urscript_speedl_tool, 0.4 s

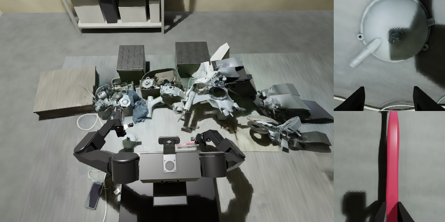R 264 1459 475, -42 91 -3, -9 -1 100, 10. L -336 1351 519, 0 100 0, 37 0 -93, 48. Camera 1514, 1 88 47, 100 -1 0

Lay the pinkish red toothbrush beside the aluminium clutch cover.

speedl(in_tool([0.002, 0.001, 0.004, 0.00, 0.00, 0.00]), a=5) # right
rq_move(255) # right
speedl(in_tool([0.000, 0.000, 0.000, 0.00, 0.00, 0.00]), a=5) # left
rq_move(129) # left
